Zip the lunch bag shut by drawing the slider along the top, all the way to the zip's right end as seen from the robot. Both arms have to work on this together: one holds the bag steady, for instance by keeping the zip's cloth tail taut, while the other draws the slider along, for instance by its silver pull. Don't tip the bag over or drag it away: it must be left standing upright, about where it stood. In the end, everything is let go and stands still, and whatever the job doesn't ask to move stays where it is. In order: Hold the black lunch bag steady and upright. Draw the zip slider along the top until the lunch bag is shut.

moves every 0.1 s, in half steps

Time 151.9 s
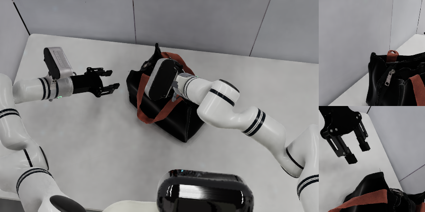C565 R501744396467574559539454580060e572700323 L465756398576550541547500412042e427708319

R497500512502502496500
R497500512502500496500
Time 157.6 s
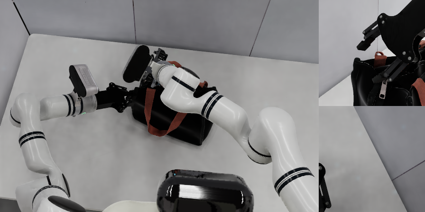C565 R492754411478575563547452574060e551686325 L481763389577550540547500411007e438721308

R517506492e529496511
R525500491e538492514
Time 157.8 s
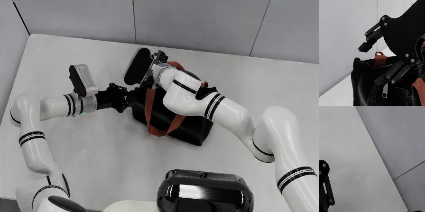C565 R493755409477575562547452574060e554686326 L481763389577550540546500411007e438721308

R532500495
R534500497
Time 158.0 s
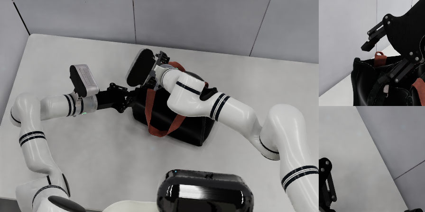C565 R494754409476574562547453575060e557686327 L481763389577550540546500411007e438721308

R538504496
R540506494
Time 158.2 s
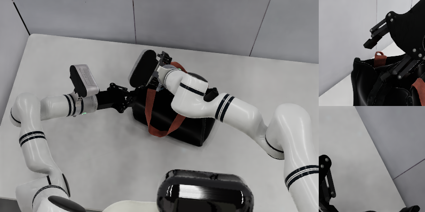C565 R495753408475574563547452574060e560686328 L481763389577550540546500411007e438721308

R542508494500504496500
R539510492498504496500
